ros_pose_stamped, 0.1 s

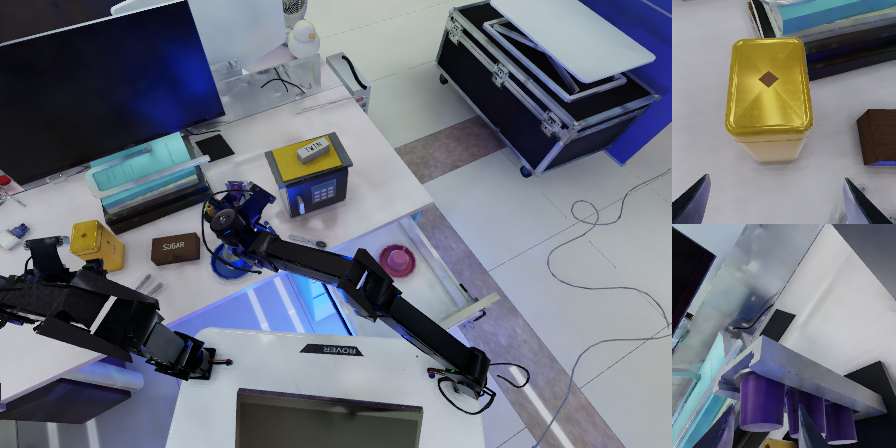R 394 272 116, 91 32 -27, 0 -64 -77, 36. L 173 575 126, 73 18 -66, 24 -97 1, 79. Camera -105 -2 873, 50 1 -87, 6 -100 2
right_pose: {position: {x: 0.3940, y: 0.2719, z: 0.1159}, orientation: {x: -0.764, y: 0.230, z: -0.486, w: 0.358}}
right_gripper: {position: 0.0360}
left_pose: {position: {x: 0.1729, y: 0.5755, z: 0.1264}, orientation: {x: -0.904, y: -0.113, z: -0.408, w: 0.048}}
left_gripper: {position: 0.0792}

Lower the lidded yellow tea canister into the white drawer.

right_pose: {position: {x: 0.3584, y: 0.2635, z: 0.1420}, orientation: {x: -0.763, y: 0.229, z: -0.490, w: 0.354}}
right_gripper: {position: 0.0407}
left_pose: {position: {x: 0.1855, y: 0.5827, z: 0.1211}, orientation: {x: -0.904, y: -0.129, z: -0.403, w: 0.057}}
left_gripper: {position: 0.0802}
